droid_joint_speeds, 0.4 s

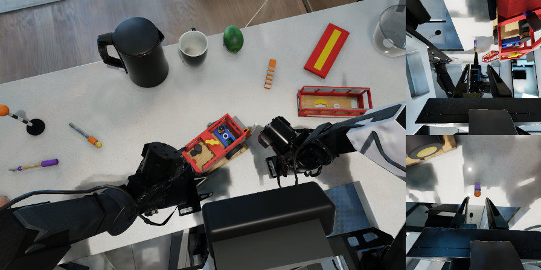R joints 36 109 -48 13 -10 30, 238 -169 92, 1 1 -100, 8 -100 -1, 34. L joints -46 98 -41 -12 -15 -139, 221 34 183, 5 -68 -74, 100 7 1, 35. Camera 169 52 816, 26 -5 -96, -18 -98 0

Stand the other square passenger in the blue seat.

[-0.04, 0.18, 0.07, -0.25, 0.01, -0.04, 0.66, 0.00, 0.00, 0.00, 0.00, 0.00, 0.00, 0.65]
